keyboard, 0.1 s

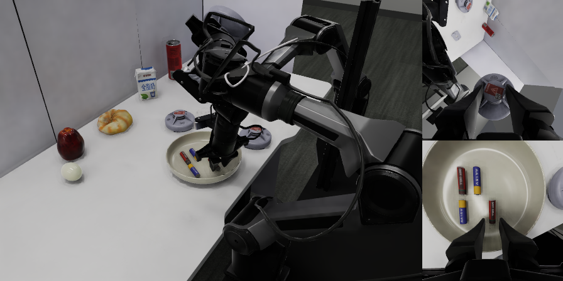R 15 621 717, -14 96 24, 88 1 47, 25. L 13 258 663, 0 14 99, -71 -70 10, 44. Camera 651, 0 60 80, 100 1 0

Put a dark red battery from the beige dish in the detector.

R> f1 x1 L> x23
